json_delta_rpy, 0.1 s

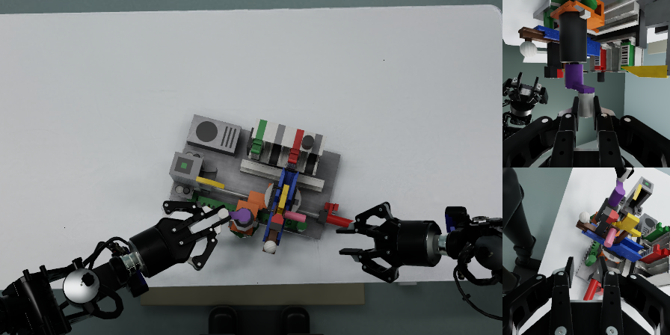R 280 -142 151, 9 78 -62, 94 13 31, 35. L 326 79 171, 47 -84 -26, 87 49 0, 19. Camera 186 27 1243, 21 0 -98, -1 -100 0

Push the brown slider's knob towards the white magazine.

{"right": {"position": {"x": -2.4, "y": 11.5, "z": -5.1}, "rotation": {"roll": 3.6, "pitch": 1.6, "yaw": -4.1}}, "left": {"grip": 0.00}}
